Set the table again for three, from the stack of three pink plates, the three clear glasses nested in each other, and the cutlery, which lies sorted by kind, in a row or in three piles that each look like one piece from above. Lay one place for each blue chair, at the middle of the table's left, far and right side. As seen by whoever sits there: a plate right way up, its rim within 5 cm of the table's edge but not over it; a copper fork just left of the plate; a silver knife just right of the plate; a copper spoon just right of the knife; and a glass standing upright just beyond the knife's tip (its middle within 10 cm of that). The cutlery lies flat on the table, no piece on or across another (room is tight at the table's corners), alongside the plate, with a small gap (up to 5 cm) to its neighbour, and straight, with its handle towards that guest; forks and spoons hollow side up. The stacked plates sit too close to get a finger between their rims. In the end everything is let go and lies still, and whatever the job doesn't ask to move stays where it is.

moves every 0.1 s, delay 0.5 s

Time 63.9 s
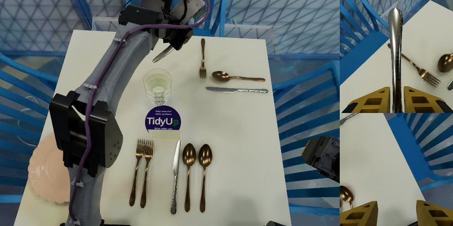C567 R578617274514590540588508453035 L508630372547569555570510429009

L440546514491476500492
L446547510491479501492
L452543509492482501492
L460537510494485501492
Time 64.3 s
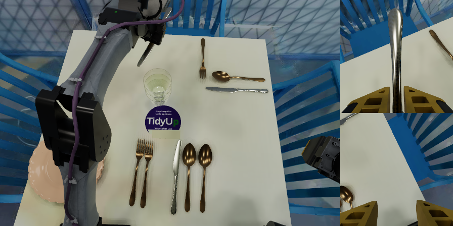C567 R578617274514590540588508453035 L486636379527573563591502458009

L466532513497488501492
L476524520501492501492
L484516526505495500492
L489507527507497500492
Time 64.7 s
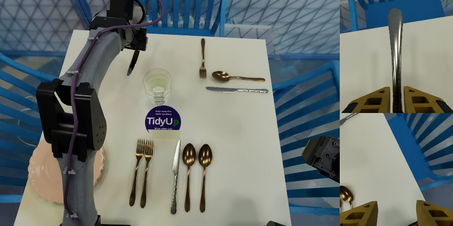C567 R578617274514590540588508453035 L469654381512582556598499480009

L492502525508497500492
L491498520507497500492
L491496515506498500492
L491496513505498500492
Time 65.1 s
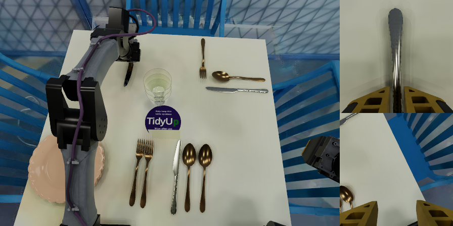C567 R578617274514590540588508453035 L461673381506588547600499490009

L491496512505498501492
L491496512505498501492
L491496512505498500492
L491496511505498500492
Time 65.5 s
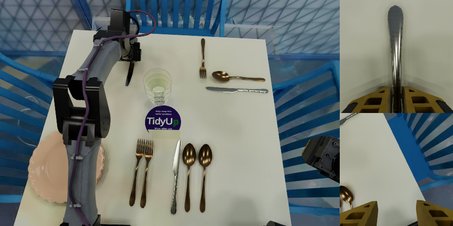C567 R578617274514590540588508453035 L461676384506587549600498491009

L492497509504498500492
L495497506
L498497504
L500497502
L501497501
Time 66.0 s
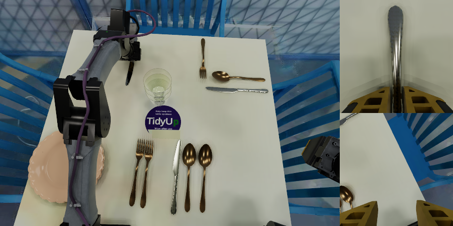C567 R578617274514590540588508453035 L460675386505586550600499492009

L501497501
L501497501
L501498501
L501497501
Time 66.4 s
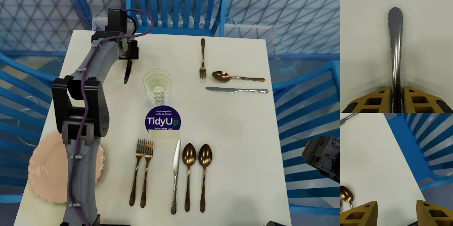C567 R578617274514590541588508453035 L458675387504585552600499493009

L501498500
L501498500
L501498500
L501498500
L501498500
L501498500
hold
hold
L501498500500501500514
L501499500500500500511
L501498500500500500508
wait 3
L500492495499500500500
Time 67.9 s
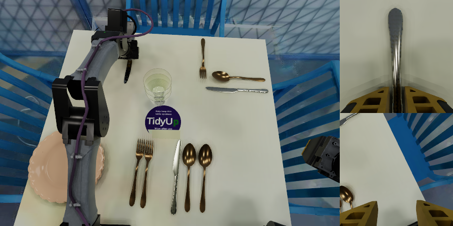C567 R578617274514590541588508453035 L458675388504585553600499493015

L500486491497500500500
L499471483497500501509
L499455476496500501509
L501438469496500501510
L503425465497499500506
L509423455496498501505
L517430445493498501500
L528441433489499501500
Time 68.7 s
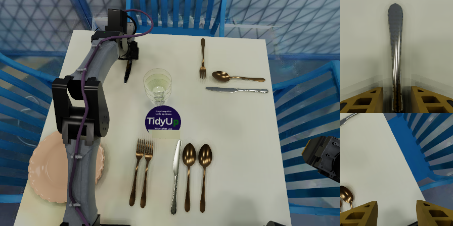C567 R578617274514590541588508453035 L458675386504586551600499493026

L535448425487500501500
L538455418486499501500
L537458415487498502500
L536465413487497502505
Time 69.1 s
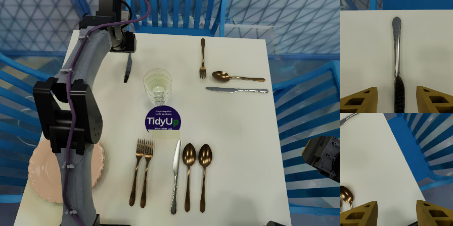C567 R578617274514590541588508453035 L458655379503586551600499495035

L536472412488497502505
L535482410487497502505
L534489410487496502500
L533494411487496502500
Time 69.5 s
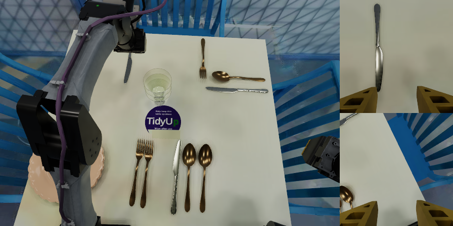C567 R578617274514590541588508453035 L471638363504589545600499494035

L532498411487495502500
L532503413488495502500
L531508414489495502500
L531516417490496501505
